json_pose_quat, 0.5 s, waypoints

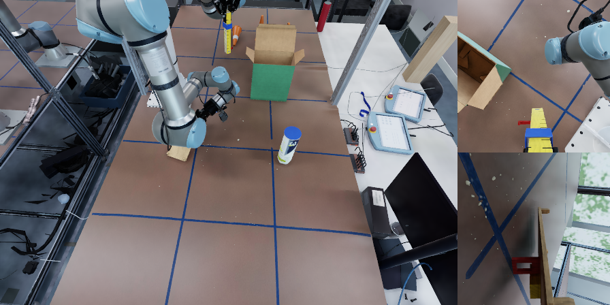R 168 -334 80, -69 -64 -33, -11 -37 92, 6. L 335 19 453, 0 0 -100, -83 -56 0, 23. Camera 421 -1128 995, -4 57 -82, 100 7 0
{"right": {"position": [0.168, -0.334, 0.080], "rotation": [0.503, 0.777, -0.252, -0.283], "gripper": 0.006}, "left": {"position": [0.335, 0.019, 0.453], "rotation": [0.001, -0.883, 0.469, 0.000], "gripper": 0.023}}

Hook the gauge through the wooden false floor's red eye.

{"right": {"position": [0.188, -0.323, 0.170], "rotation": [0.310, 0.882, -0.269, -0.231], "gripper": 0.000}, "left": {"position": [0.334, 0.018, 0.452], "rotation": [-0.001, -0.883, 0.469, 0.002], "gripper": 0.000}}
